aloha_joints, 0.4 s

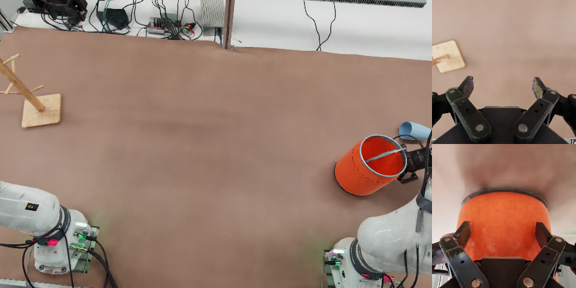R joints -8 26 -32 -130 43 105 9, 344 -672 63, -11 71 -70, -99 -17 -1, 84. L joints -5 -1 1 -92 -1 95 -5, 568 496 481, 4 -3 -100, 3 -100 3, 84. Camera -141 -20 1124, 45 2 -90, 10 -100 2
[-0.093, -0.019, 0.023, -1.598, -0.020, 1.650, -0.083, 1.00, -0.145, 0.461, -0.565, -2.266, 0.750, 1.839, 0.155, 1.00]

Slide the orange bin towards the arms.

[-0.131, -0.144, 0.001, -1.812, -0.053, 1.790, -0.041, 1.00, -0.029, 0.292, -0.540, -2.491, 0.795, 1.988, 0.232, 1.00]
